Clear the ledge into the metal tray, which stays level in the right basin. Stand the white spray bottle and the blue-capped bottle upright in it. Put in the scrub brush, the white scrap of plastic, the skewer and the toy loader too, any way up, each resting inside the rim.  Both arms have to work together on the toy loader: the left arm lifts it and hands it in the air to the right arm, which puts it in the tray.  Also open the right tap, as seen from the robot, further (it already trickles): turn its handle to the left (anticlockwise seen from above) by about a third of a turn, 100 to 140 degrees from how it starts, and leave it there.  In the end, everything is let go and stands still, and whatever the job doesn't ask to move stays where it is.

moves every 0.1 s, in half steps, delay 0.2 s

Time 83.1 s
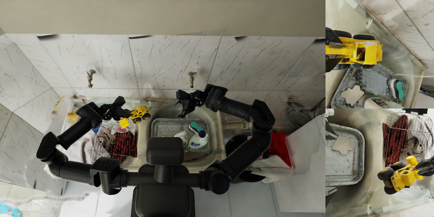C562 R524771391439579498498502600072e612702333 L451787397562572530543501410013e376734310

L553496493500510500490
L553496491500510500490
L563496492500514500490
L579494489500518500490
L553496491500512500490
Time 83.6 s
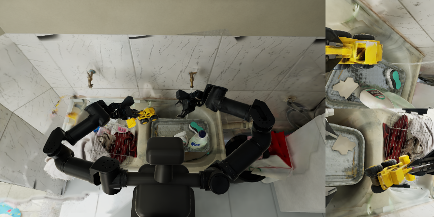C562 R524771391439579498498502600072e612702333 L467785395566572523533501405013e380738318

L553496491500512500490
L563498492500514500490e534528538
L579496489500516500490e543532547
L553496493500510498490
L548494495500510498490
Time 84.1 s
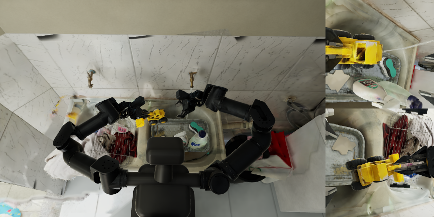C562 R524771391439579498498502600072e612702333 L481784393568572516522501403013e387742327

L550496495500510500490
L557498492500512500490
L534500496500508500490
L526500498498506502490
L524502498498506502490
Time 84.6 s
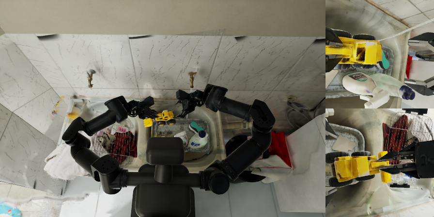C562 R524771391439579498498502600072e612702333 L494782391570571510513501401013e394745335

L528500498
L520502499500504500490
L516502499
L514502499500504500490
L514502499
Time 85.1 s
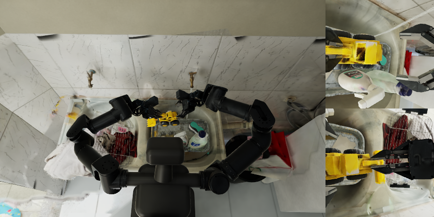C562 R524771391439579498498502600072e612702333 L499782390570571507509501400013e398746338

L512502499
L512502499500502500490
L510502499
L506502500
hold
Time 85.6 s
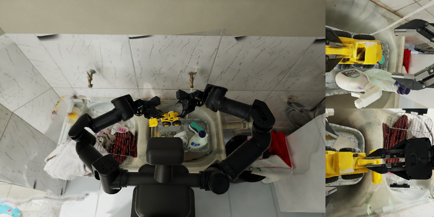C562 R524771391439579498498502600072e612702333 L502782390570571506508501400013e400746339

hold
hold
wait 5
R490518499500500502500
R484534499502498504500
R486534497
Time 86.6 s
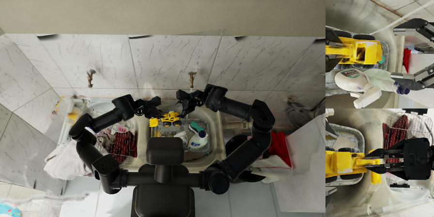C562 R524772391438579498498501600072e612703334 L502782390570571506507501400013e400746340

R488528497
R488524499500498502500
R488522497
R492522497
R492514497
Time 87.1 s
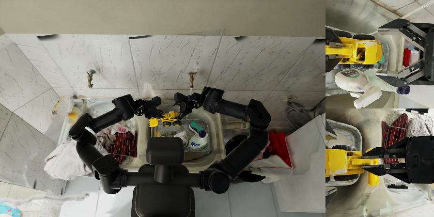C562 R520778391436577498497500600072e611706336 L502782390570571506507501400013e400746340

R494514498
R492514499
R492514497
R492514497
R496508498
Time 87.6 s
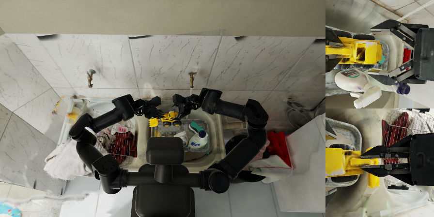C562 R518781391437577498496500600072e610707337 L502782390570571506507501400013e400746340

R498506498
hold
hold
R500502500500500500460
R500502500500500500460
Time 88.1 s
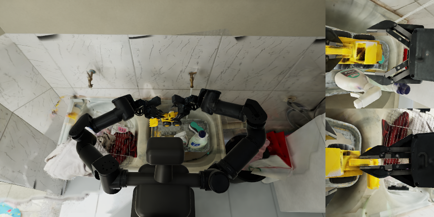C562 R517782391437577497496500600072e609708338 L502782390570571506507501400013e400746340

R500502500500500500460
R500502500500500500460
R502500500500500500460
R502500500500500500460
hold
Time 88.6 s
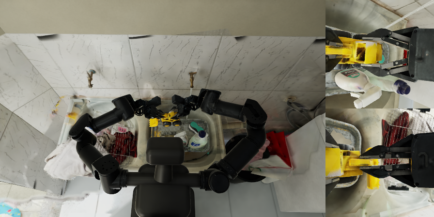C562 R517782391436577497496500600042e609708338 L502782390570571506507501400013e400746340

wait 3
L500500500500500500540
L500500500500500500540
L498500500500500500540
L498500500500500500531
L498500500500500500519
L500500500500500500510
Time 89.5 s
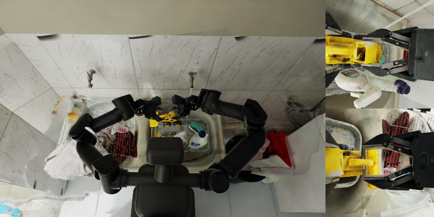C562 R518782391437577497496501600042e609708338 L502782390570571506507501400055e400746340

hold
hold
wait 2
R516520499498500498490 L480482499
R536542498 L460462495
R548562499496502496490 L444458498502496500500
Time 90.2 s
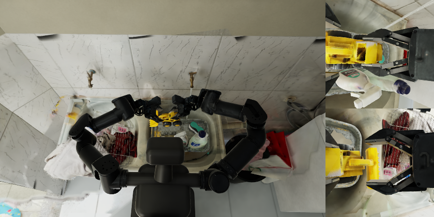C562 R518783391437577497496500600042e610709337 L501781390570571505507500400069e398745338

R550566497496502496490 L438466496502494498500
R542558495496502496490 L442476494500494498500
R536562494496502496490 L440486494500490498500
R530568496 L434494492500488498500
R530574496496502498490 L428498491500486498500
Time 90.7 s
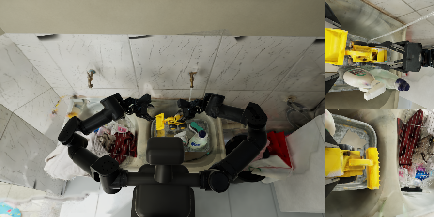C562 R529796391439579497496502600042e612714336 L487773389571570509512501401069e389740330

R522572495 L428498491500486496500
R512568497 L426498491500486496500
R506562494 L428500491500486498500
R504554494 L428500491500486498500e466476434
R502548494 L429498489500486496500e471468430
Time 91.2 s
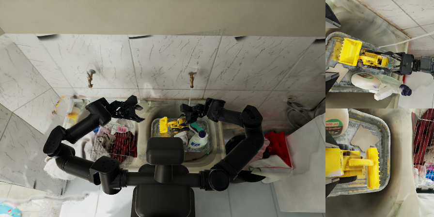C562 R533812391440580496497503600042e611720337 L469772387571568518524501403069e378734315

R500542496 L433500489498488496500
R500528496 L438504492498488498500
R500512496 L446502492498490498500
R500504498 L454502495500490500500
L464504496500492500500
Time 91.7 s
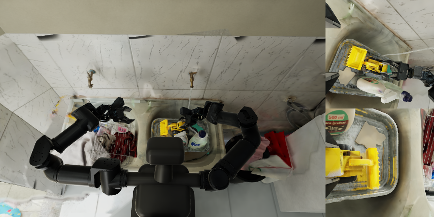C562 R534819391440580496498503600042e610724339 L454771385571565526533501406069e373726301

L480506497
L482504497498496500500
L482502499
L480502499498496498500
L484504497
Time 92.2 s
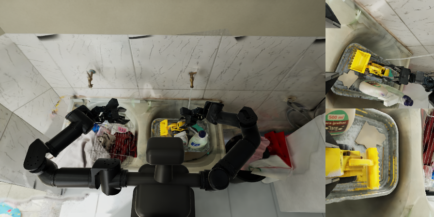C562 R534819391440580496497503600042e610724339 L448771385570565529537501407069e371721295

L484504497498496500500
L486504497
L486502499500496500500
L490504499
L494504500
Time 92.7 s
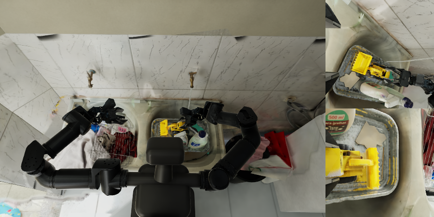C562 R534819391440580496497503600042e610724339 L444771384570565530539500408069e371719293

L498504500
hold
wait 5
R500500500500500498530
R500500500500500498530
R498498500500500500527
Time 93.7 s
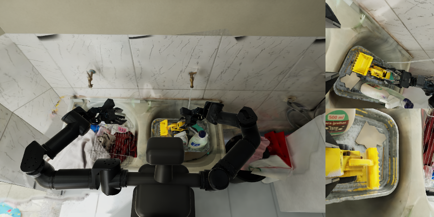C562 R534820391440580496498503600044e609724339 L444771384570565531540500408069e371718292

R500498500500500500509
hold
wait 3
R508472501
R516442501
R519412513504510500500
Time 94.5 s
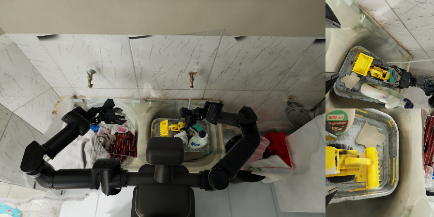C562 R534818390441580495497504600071e611722338 L444771384570565531540500408069e371718292

R519402519506520500500
R510414525508528503500
R504432528510534503500
R500446526508536503500
R498448526508536503500
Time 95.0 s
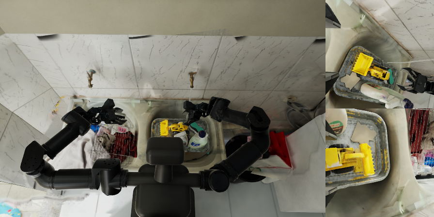C562 R538800394441580510517501598071e617714331 L444771384570565531540500408069e371718292

R498448526508538503500
R500446524508538503500
R500446524510536503500
R500448526510536503500
R498450526508536503500
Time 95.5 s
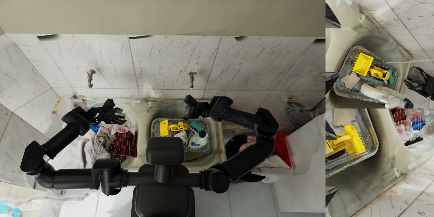C562 R538788400447578535551496586071e619710327 L444771384570565531540500408069e371718292

R498448526508536503500
R498448524508536501500
R498448524508536501500
R496448524508536503500
R496448526508536503500
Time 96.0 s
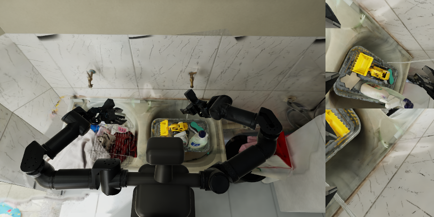C562 R539777406461575554575492566071e619708326 L444771384570565531540500408069e371718292

R496450524508536503500
R496450524508536503500
R496450524508534503500
R496450524508534503500
R496450524508536503500
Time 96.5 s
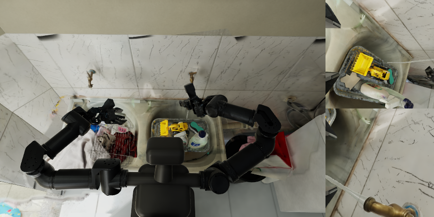C562 R540764413483570569594490532071e616704329 L444771384570565531540500408069e371718292

R496450524508536503500
R496450524508536503500
R496450524508538501500
R494450524508538501500
R492450524508536503500
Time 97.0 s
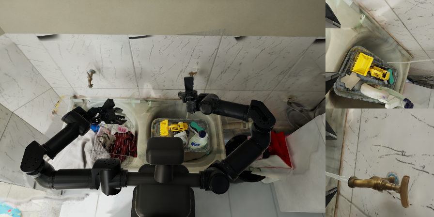C562 R541754418505566575600491501071e610701334 L444771384570565531540500408069e371718292

R494452524508536503500
R496452524508536503500
R494450524508536503500e441454520
R496450524508536503500e435444516
R500444526510538499500
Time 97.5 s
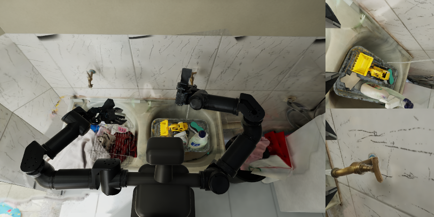C562 R541742423530562572594493467071e599697341 L444771384570565531540500408069e371718292

R500448526510538501500
R497456522508534501500
R499454520508530499500e418436493
R501454518508528499500
R501454518508528499500
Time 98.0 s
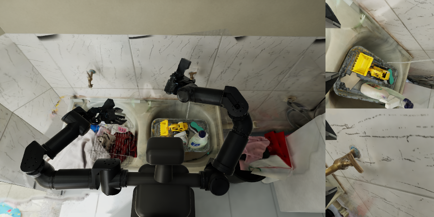C562 R542732428551560562578498438071e583685344 L444771384570565531540500408069e371718292

R499474512504516500500
R498486506
hold
hold
hold
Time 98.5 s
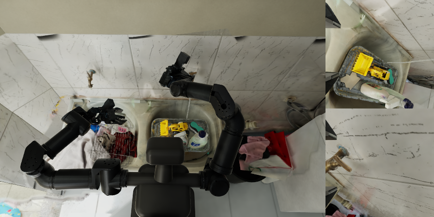C562 R542725431560558556568500427071e572679343 L444771384570565531540500408069e371718292

R513512513500500500495
R525522522500500500495
R525524518
R521524515
R517520515
R519520513
R515516511
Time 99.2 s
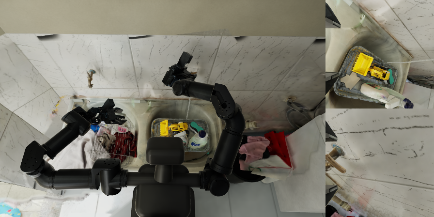C562 R546729435560557556569500427067e573681344 L444771384570565531540500408069e371718292

R510512507
R508512507
R509512509
R511514509
R512514507
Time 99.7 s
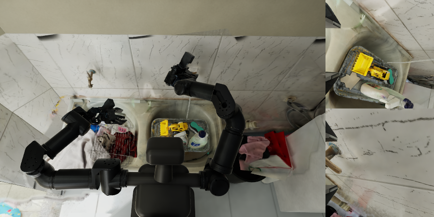C562 R549732437560557556569500427067e574682345 L444771384570565531540500408069e371718292

R508510505
R504506502
R502504502
R502504500
hold
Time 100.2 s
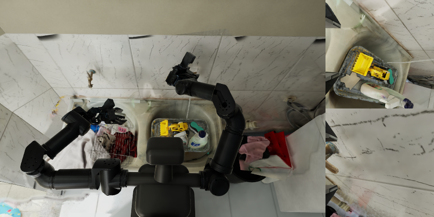C562 R550733438560558556568500427067e574683346 L444771384570565531540500408069e371718292

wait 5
R500500500500500500460
R500500500500500500460
R500500500500500500460
R500500500500500500463
R500500500500502500471
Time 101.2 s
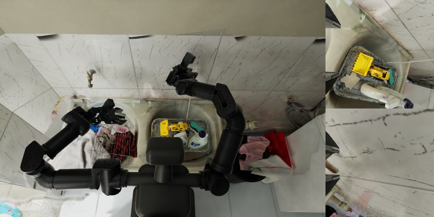C562 R550733438560558556569500427029e575684346 L444771384570565531540500408069e371718292

R500500500500502500487
R502500500500500500487
R500500500500500500487
R500500500500484500490
R498500502500470500490
R498500502500462500490
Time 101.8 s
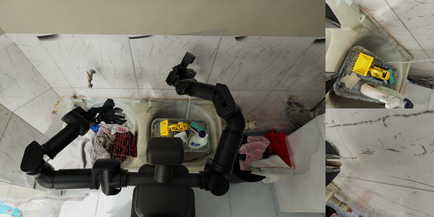C562 R550733439558557558571500430014e577683345 L444771384570565531540500408069e371718292

R498500502500462500490
R498500502500462500490
R498500502500462500490
R496498502500462500490
R496498502500462502490
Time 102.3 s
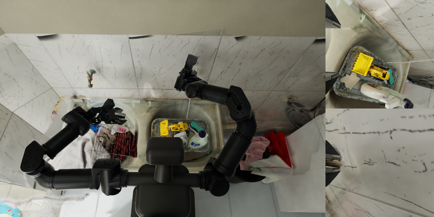C562 R550734439536557574590499457014e589681339 L444771384570565531540500408069e371718292

R496498500500462502490
R496498500502462500490
R496498500502464500490
R496498500500464500490
R496498500500462500490
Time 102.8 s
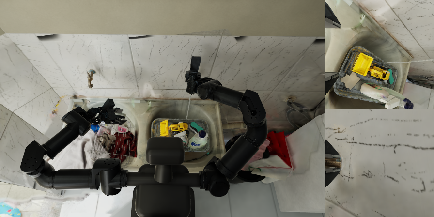C562 R549734439512557581599499486014e598681333 L444771384570565531540500408069e371718292

R496498500500462502490
R496498500500464502490
R496498498500464500490
R496498498500462500490
R496498498500462500490
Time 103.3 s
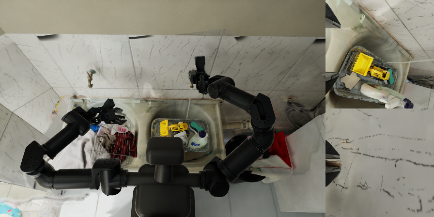C562 R548734439484557581598499520014e605683329 L444771384570565531540500408069e371718292

R496498498498464500490
R496498498498464500490
R496498498500464500490
R496498498500464500490
R498498498500480502490
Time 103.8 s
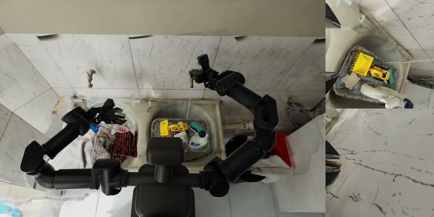C562 R547734439456557569584499554014e607684328 L444771384570565531540500408069e371718292

hold
hold
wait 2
R498498500500500500540
R498498500500500500540
R498498500500498500540
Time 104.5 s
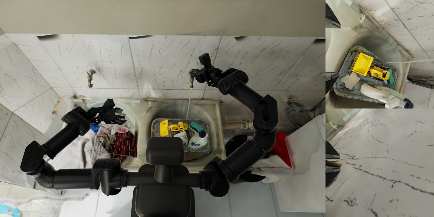C562 R547734439450557565579500561019e607685328 L444771384570565531540500408069e371718292

R498498500500498500521
R500500502500500498508
hold
hold
hold
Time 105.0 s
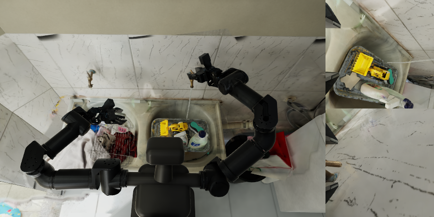C562 R547734439450557565579499562059e608684327 L444771384570565531540500408069e371718292

hold
R511482485
R524466468
R535448460
R537444456
R533448462
R526456468
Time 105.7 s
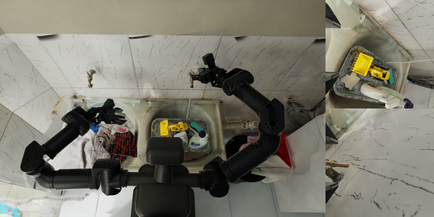C562 R552727431450558564579500562059e611683322 L444771384570565531540500408069e371718292

R515476483
R506490494
hold
hold
hold
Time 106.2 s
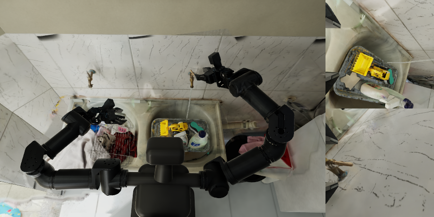C562 R555721428450558565579499562059e614682316 L444771384570565531540500408069e371718292

hold
hold
hold
hold
hold
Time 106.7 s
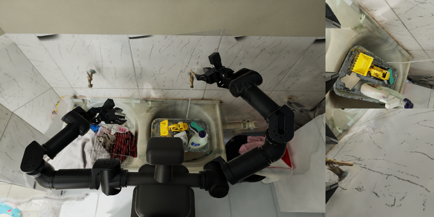C562 R555721427450558565579499562059e614682316 L444771384570565531540500408069e371718292

hold
hold
hold
hold
hold
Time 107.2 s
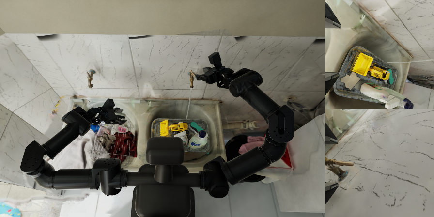C562 R555721427450558565579499562059e614682316 L444771384570565531540500408069e371718292

done
